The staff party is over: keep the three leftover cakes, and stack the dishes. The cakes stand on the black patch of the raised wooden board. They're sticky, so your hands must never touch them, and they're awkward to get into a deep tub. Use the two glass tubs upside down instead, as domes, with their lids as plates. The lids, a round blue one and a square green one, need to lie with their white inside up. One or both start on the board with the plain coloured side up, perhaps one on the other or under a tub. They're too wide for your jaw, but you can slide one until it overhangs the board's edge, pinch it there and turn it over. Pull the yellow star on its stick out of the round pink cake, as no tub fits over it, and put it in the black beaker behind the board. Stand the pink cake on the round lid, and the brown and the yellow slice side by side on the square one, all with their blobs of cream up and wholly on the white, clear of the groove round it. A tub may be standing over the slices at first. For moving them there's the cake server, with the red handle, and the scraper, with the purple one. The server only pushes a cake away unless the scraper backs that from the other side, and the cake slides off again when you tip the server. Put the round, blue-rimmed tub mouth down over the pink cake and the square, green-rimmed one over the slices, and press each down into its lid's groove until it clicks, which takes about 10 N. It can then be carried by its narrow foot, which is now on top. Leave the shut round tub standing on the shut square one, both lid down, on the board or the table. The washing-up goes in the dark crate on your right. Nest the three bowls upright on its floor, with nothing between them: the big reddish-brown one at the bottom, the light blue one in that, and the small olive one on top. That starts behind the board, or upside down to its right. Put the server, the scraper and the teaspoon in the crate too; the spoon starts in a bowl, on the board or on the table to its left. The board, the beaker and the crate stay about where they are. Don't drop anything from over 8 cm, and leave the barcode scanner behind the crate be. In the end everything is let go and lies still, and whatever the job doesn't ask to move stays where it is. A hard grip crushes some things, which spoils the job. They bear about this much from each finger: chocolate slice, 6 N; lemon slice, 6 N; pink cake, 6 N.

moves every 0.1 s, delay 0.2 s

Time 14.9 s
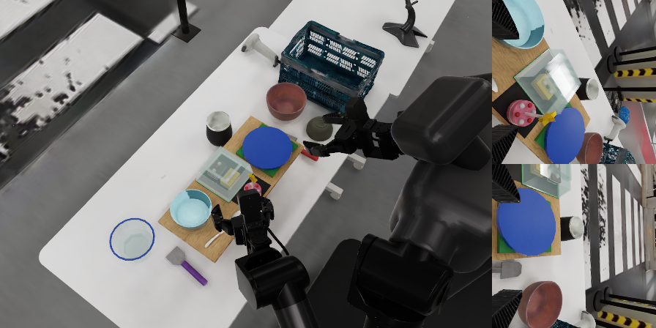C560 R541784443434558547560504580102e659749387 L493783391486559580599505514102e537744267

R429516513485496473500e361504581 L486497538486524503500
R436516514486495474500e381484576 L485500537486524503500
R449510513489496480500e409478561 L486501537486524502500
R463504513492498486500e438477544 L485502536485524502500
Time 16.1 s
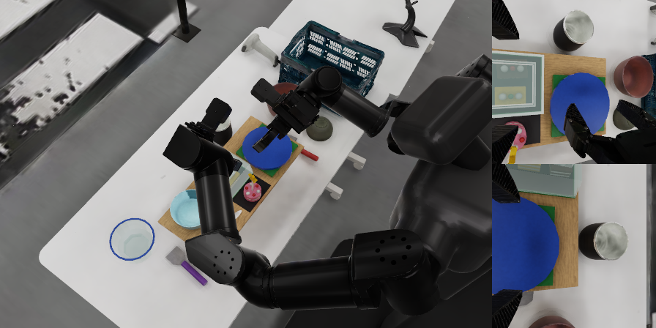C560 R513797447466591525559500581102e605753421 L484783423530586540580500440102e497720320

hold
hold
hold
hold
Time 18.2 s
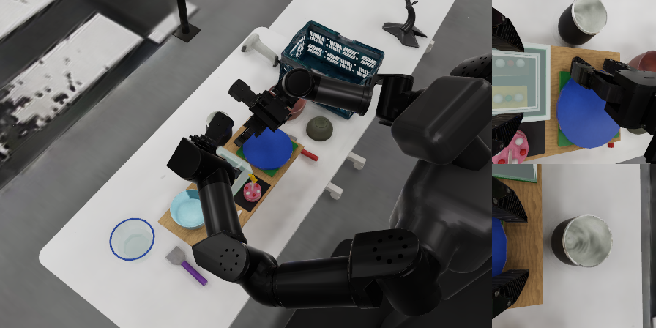C560 R499810459466591525560500580060e598743436 L485798424530587540580500440076e501725322

R509503492 L500494500
R505504496 L500487500
R503498498 L500477501
R502492499e502496508 L499469503
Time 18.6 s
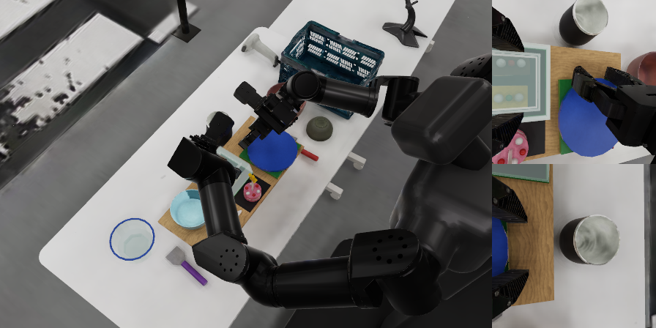C560 R501810456466590525560500580060e601744437 L485797423530587540580500441076e500724321

R509494494e511500507 L499466503
R516497490 L500467503
R516502486 L500478503
R513503489 L500489503
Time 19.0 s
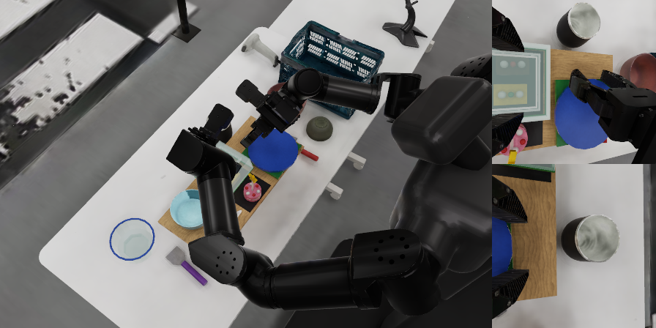C560 R505807454466591525560500580060e604744438 L485786423530587540581500441076e499722320

R506501495 L500496500
R502501498 L500496500
R499489500 L500496501
R498478501 L500496501
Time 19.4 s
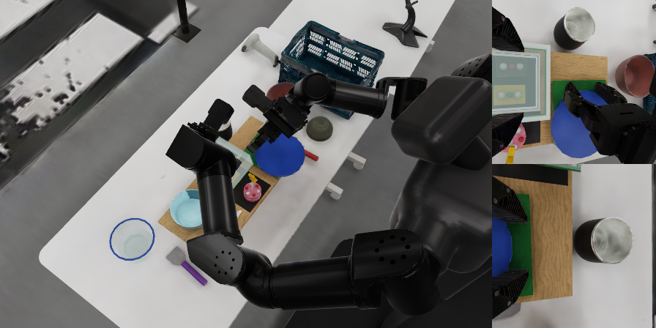C560 R508808451466591525559500580060e607746437 L485785423529587540580500441076e498721320

R496478502 L500497501
R496485501 L500497501
R498494500e500496506
R498497499e501497505
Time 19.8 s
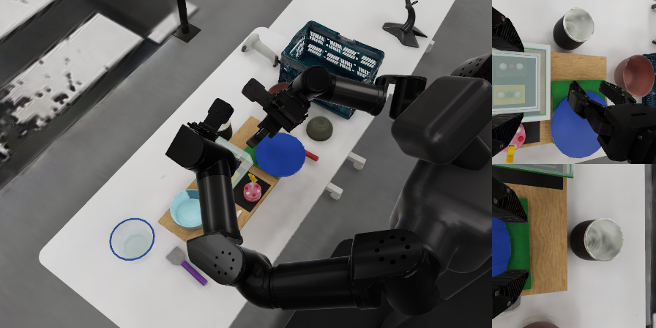C560 R508801452467591525560500580060e606745438 L485784423530587540580500440076e498721320

hold
hold
hold
hold
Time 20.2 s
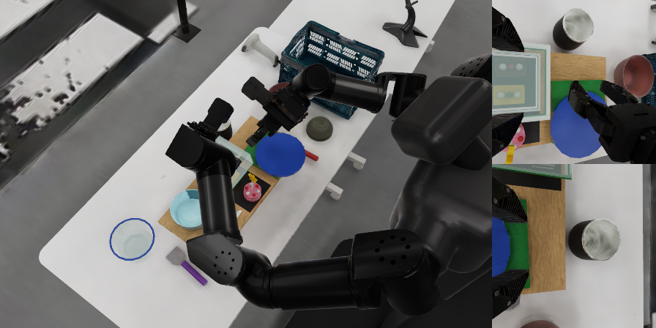C560 R507800452467591525560500580060e609746437 L485784423530587540580500440076e497721317

R508485479504502505494 L495488487500496500490
R516470458508505509494 L489477473500491500490
R520466444508505511490 L484483461500486500490
R519464444508505512492 L485494457501485500490
R518467445508505511489e518532400 L484501450501483500490
R517470446508506510492e517523401 L482500447501482500490
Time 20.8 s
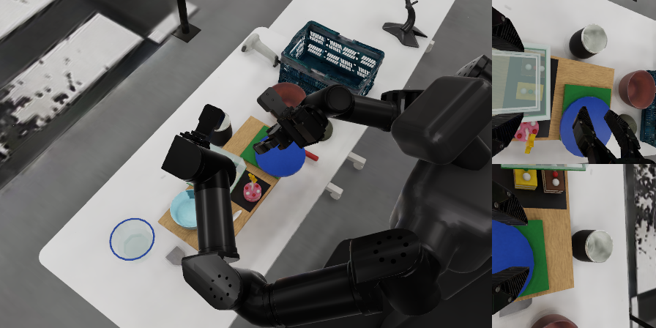C560 R514786435456580541566498575050e617754423 L479777409522587545590500456076e496721305

R510482447506508510492 L482500447500482500490
R498490444508506511500 L482500447500482500490
R486503443507503509500 L482500447501482500490
R480513449506502507500 L480501446501481500490
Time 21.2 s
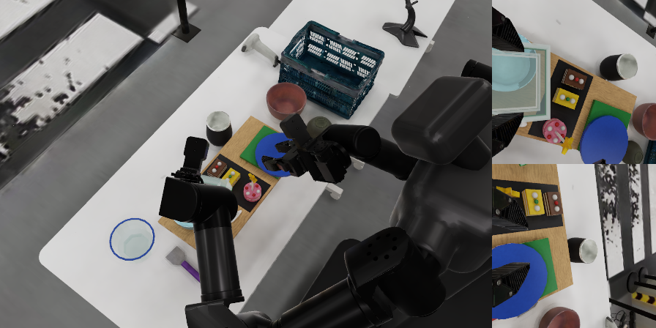C560 R516776415451566557575499566041e622760398 L470777387509586550598500482076e500723285

R485513466504501504500 L479503448500481500490
R490508480503500503500 L479506449500481500490
R495502493 L476513455501481501490
R499501497 L473521459500481500490
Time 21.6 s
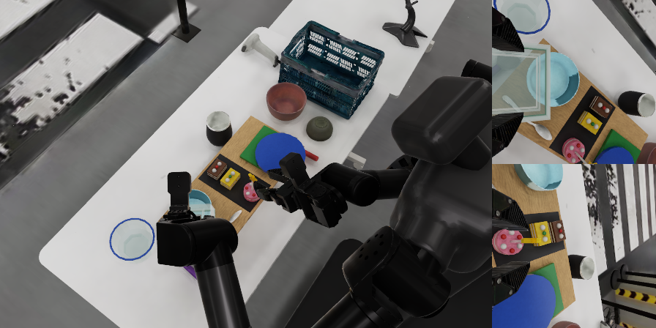C560 R510780401447558562577501564040e621760393 L461778366495586551600500510076e508725272

L472532467500481499490
L469539472500480499490
L469544475500480499490
L467545477500480500490
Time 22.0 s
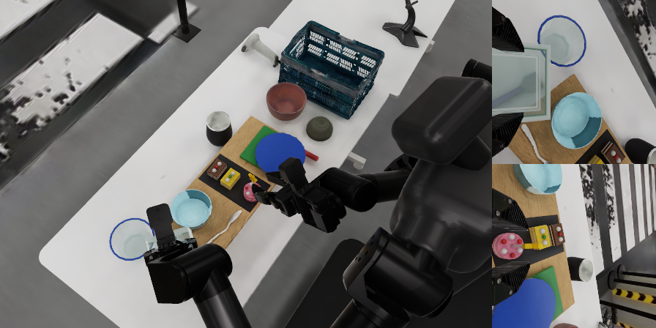C560 R509780400447557562576501565040e620760394 L448789352480585548593501537076e515732269

L466546478501481499490e507517516
L467546478501481499490e504514519
L473543480500484500490
L482542487500489499490
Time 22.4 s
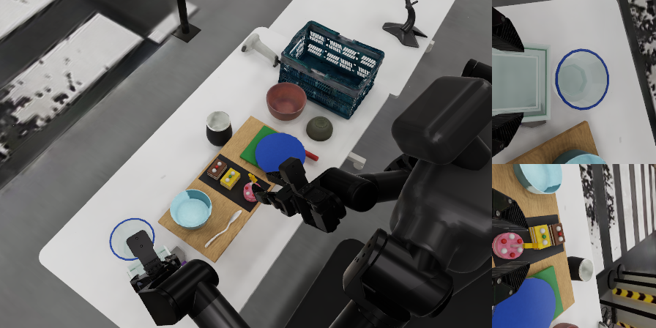C560 R509781400447557562577501564040e620760394 L433806344467585541579501561076e519739275

L491533492500494499490
L497523496
L500512499499500500527
L501505500499500500527
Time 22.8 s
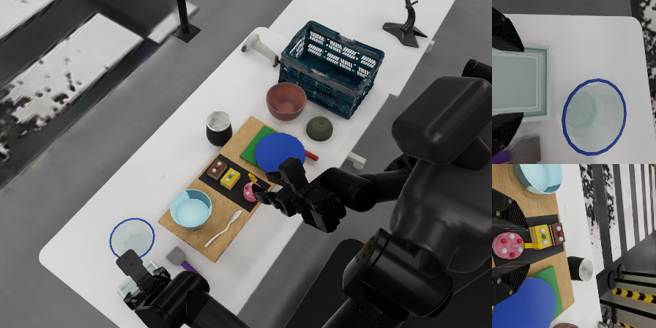C560 R509781400447557562577501564040e620760394 L428819340464585539572500569076e520743280

L501503499499500500524
L502504499499500500513
L502504499
L502503499
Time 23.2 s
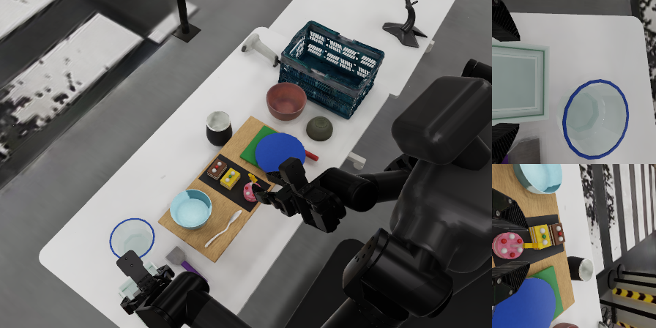C560 R509781400447557562577501564040e620760394 L428820341463585538572500569102e520743281

L502503499
L502503499
L501502499
hold
hold
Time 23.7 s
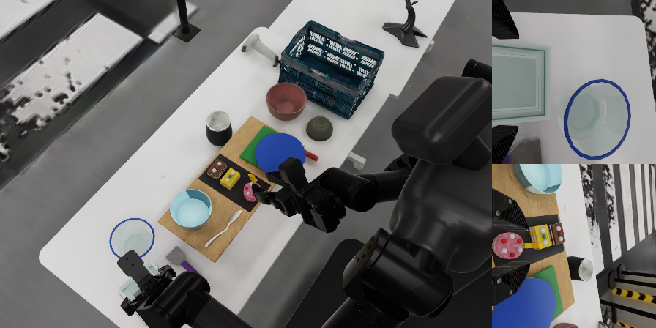C560 R509781400447557562577501564040e620760394 L428820341464585538573501569103e520743281

hold
L500489500
L500477500
L498469500
L498470501
L498482501
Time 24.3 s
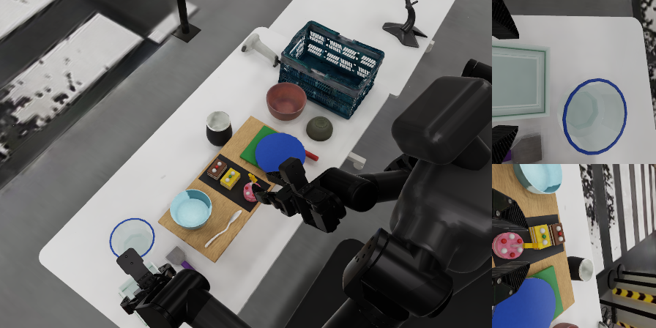C560 R509781400447557562577501564040e620760394 L429814340464586537572500569103e519742279

L498492501
L499497500
L499498500
hold
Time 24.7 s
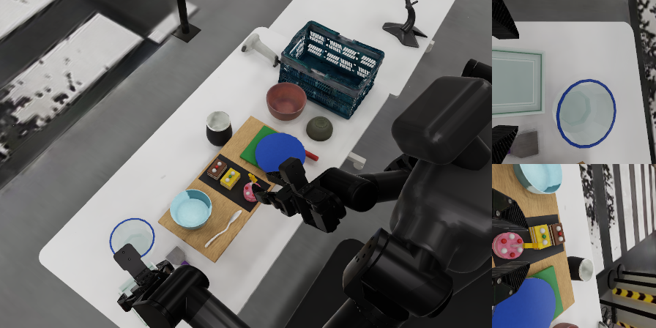C560 R509781400447557562577501564040e619760394 L429810340464585537573501569103e519741278

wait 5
R490510511
R480520522
R482519523
R488514517
R494507507500500499460
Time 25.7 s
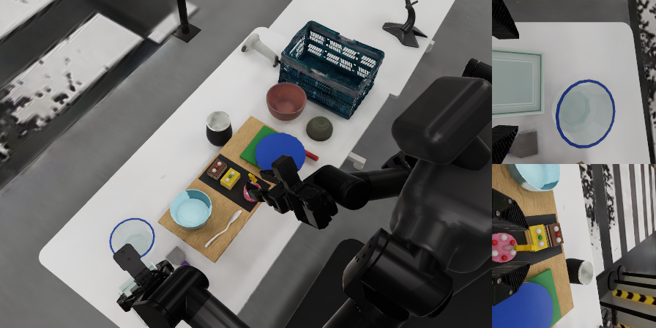C560 R504786406447557563577501564040e617760396 L429809340464585538573501569103e519741278

R498502503500500499460
R499500500500500500471
R500500501500500500491
R500500500500500500493
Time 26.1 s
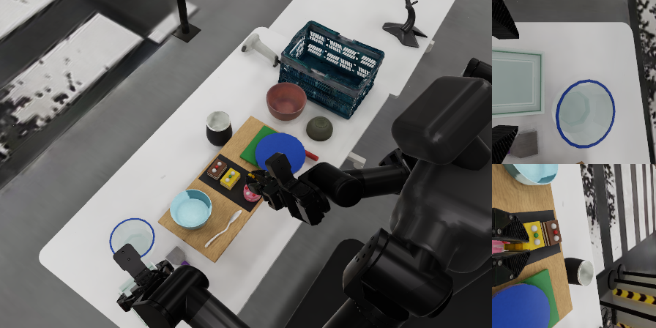C560 R503788408447557563577500564007e616760397 L429809340464585538573501569103e519741278

R500500500500500500493
R500500500500500500493
R500494500
R500487500
R499480501
R499477500
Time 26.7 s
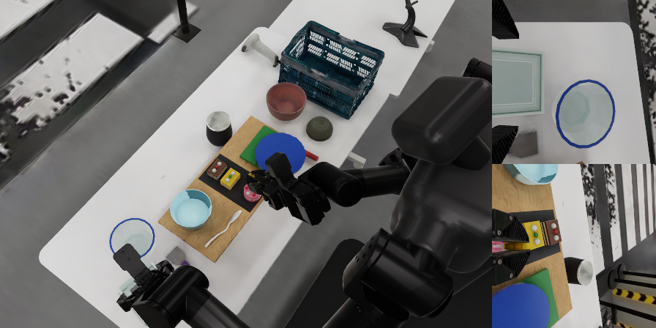C560 R503786408448558563577499564007e615760397 L429809340464585538573501569103e519741278

R499475500
R498475500
R498485500
R499494499
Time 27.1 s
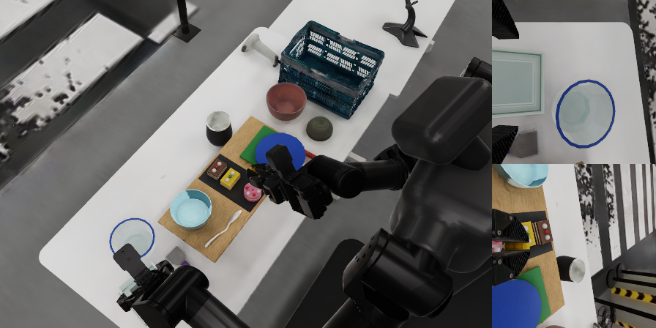C560 R503777408448558563577500564007e613759399 L429809340464585538573501569103e519741278

hold
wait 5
R490502522500496500493
R480503544500493500493
R477500562501495501493
